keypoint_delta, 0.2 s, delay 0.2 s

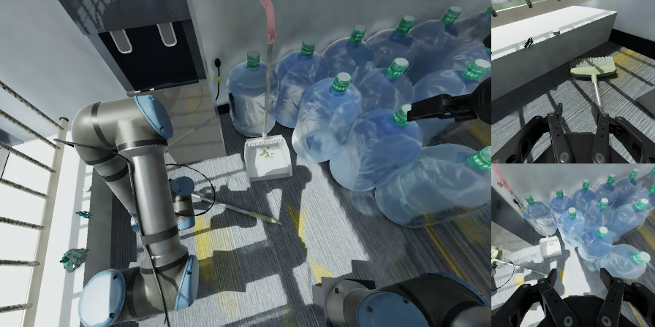R 364 339 281, 3 87 49, 100 0 -5, 88. L -464 915 334, -68 71 17, 32 8 94, 64. Camera 1065, -4 88 47, 100 5 0

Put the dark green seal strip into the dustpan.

L362429466541531486544537494
